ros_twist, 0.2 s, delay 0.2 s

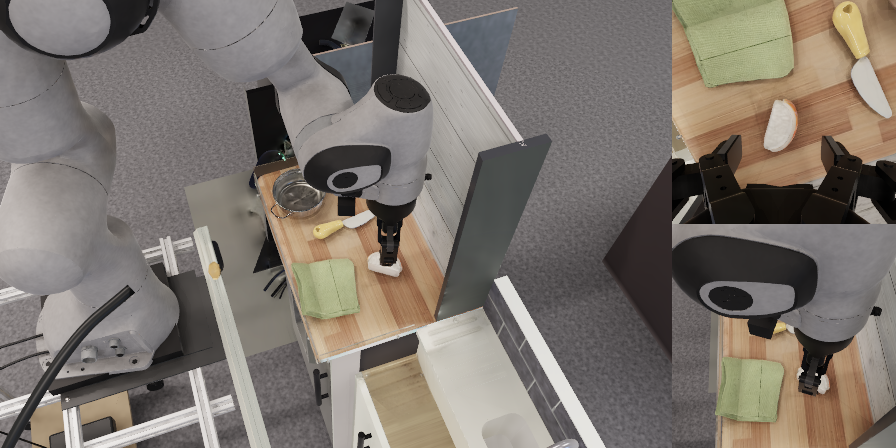R 422 -34 86, 0 0 -100, 36 93 0, 64. Camera 167 -537 947, 18 54 -82, 95 -32 -1

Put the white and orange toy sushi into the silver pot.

twist: {linear: {x: 0.002, y: 0.000, z: -0.007}, angular: {x: 0.00, y: 0.00, z: 0.00}}
gripper: {position: 0.064}
